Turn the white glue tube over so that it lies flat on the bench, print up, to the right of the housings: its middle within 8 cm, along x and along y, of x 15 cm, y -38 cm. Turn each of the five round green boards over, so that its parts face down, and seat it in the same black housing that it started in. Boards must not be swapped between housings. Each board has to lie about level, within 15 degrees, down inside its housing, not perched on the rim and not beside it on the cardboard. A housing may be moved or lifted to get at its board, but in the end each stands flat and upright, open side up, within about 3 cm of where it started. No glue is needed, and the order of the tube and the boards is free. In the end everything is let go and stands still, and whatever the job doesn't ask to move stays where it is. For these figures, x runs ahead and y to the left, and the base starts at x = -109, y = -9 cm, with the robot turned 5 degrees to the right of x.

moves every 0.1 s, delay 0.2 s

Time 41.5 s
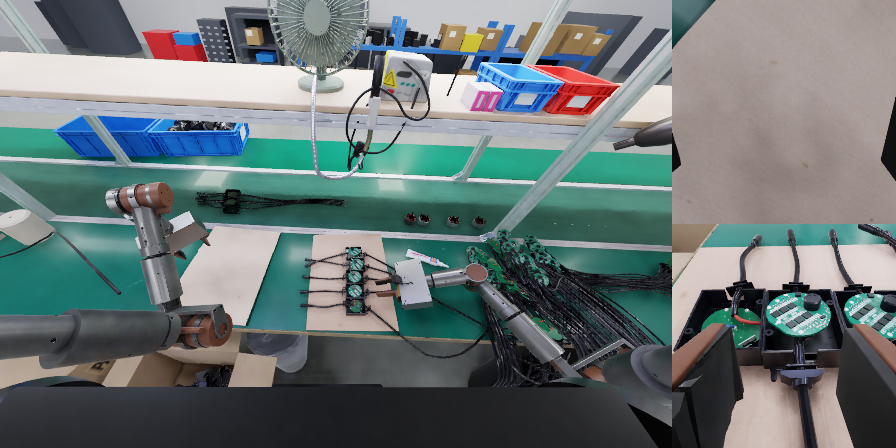C547 R538662332408540502502500600033e642635262 L387648358500597526579484559072e415630290 E500549

R493509503
R496505501
hold
hold
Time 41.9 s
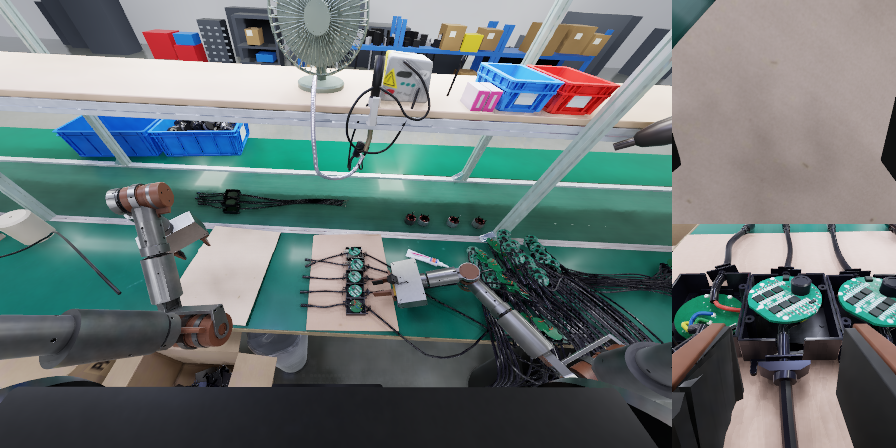C547 R536666333408540501501501600033e638636264 L387648358500597526579484559072e415630290 E500549

hold
R496502500500499503500
R493503500500498506500
R492504500500498506500
R491505500500499506500
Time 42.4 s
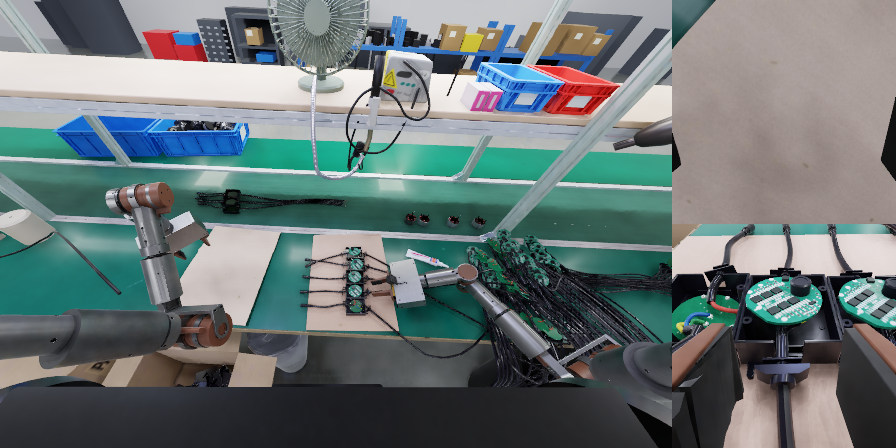C547 R535667333407535499499500600033e636637264 L387648358500597526579484559072e415630290 E500549

R492506500499500504500
R494507500
R496505500
R497504500
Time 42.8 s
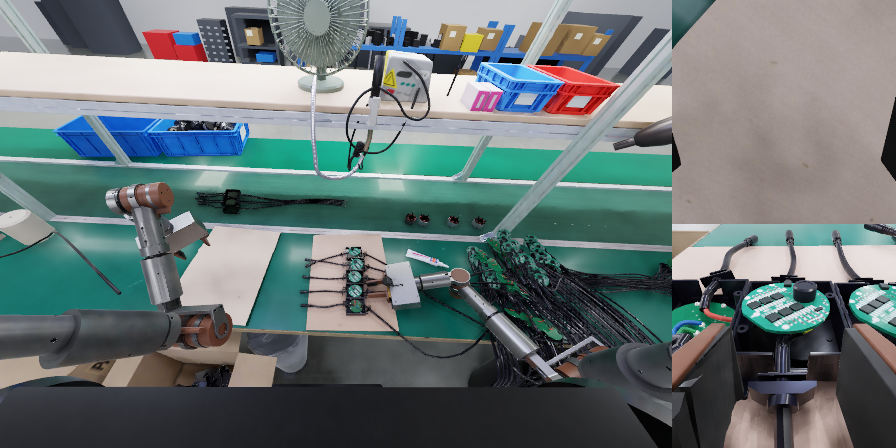C547 R532669333405530498499501600033e632638264 L387648358500597526579484559072e415630290 E500549

R498502500500499500494
R500500500500500500494
R500500500500500500488
R500500500500500500488
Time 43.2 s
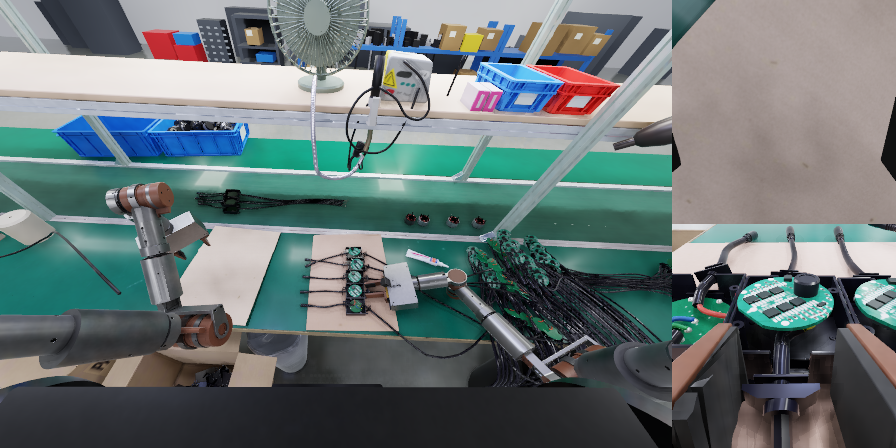C547 R531671334405530498498500600029e630638265 L387648358500597526579484559072e415630290 E500549

R500500501500500500488
R500500500500500500494
R500500500500500500494
R500500499500500500494
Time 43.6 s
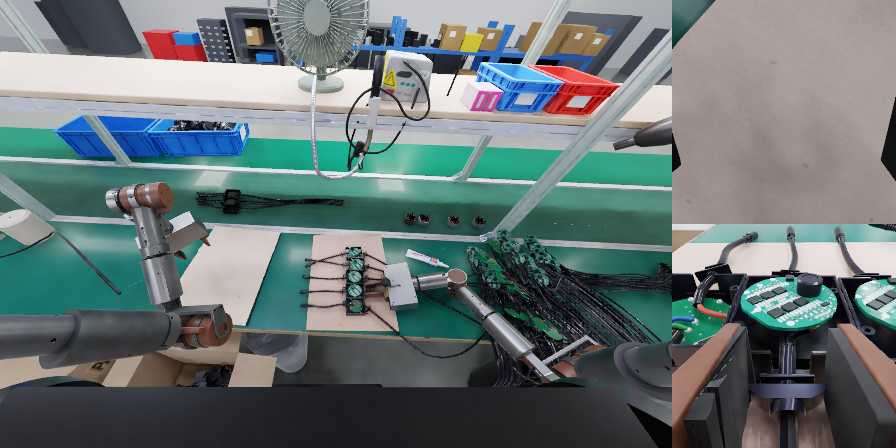C547 R531671334405530498498500600024e630638265 L387648358500597526579484559072e415630290 E500549

R500499500500500500504
R500500500
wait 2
R499495501498501497500
R498489502496502494500
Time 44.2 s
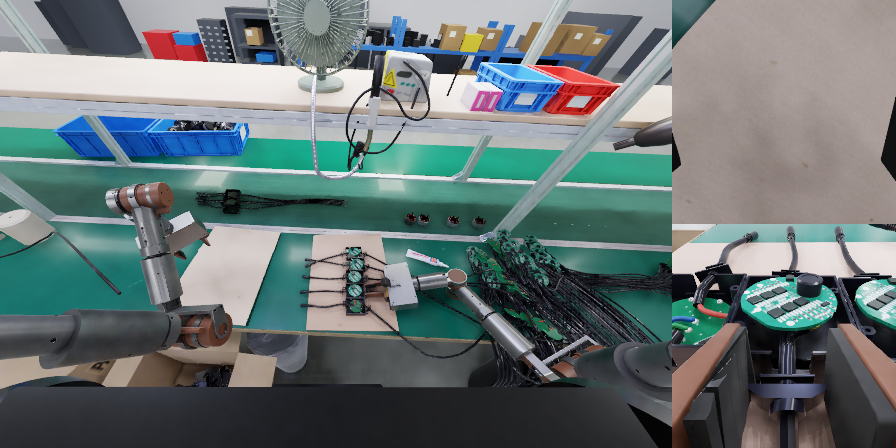C547 R531671333405530498498500600024e630638265 L387648358500597526579484559072e415630290 E500549

R498488501494502494500
R499489501491503495500
R498490501486506495500
R498491501483508495500
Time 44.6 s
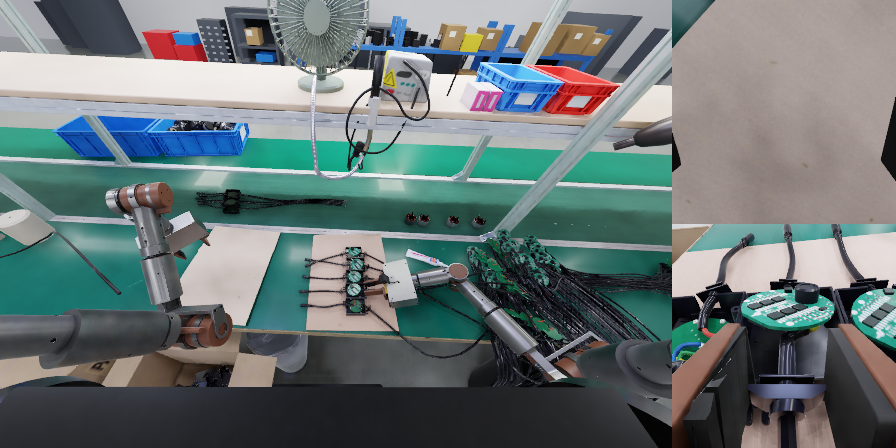C547 R530666334407538498502513599024e632637267 L387648358500597526579484559072e415630290 E500549

R498491500473513493500
R497491500464518491500
R497493501462521493500
R497494501460523494500
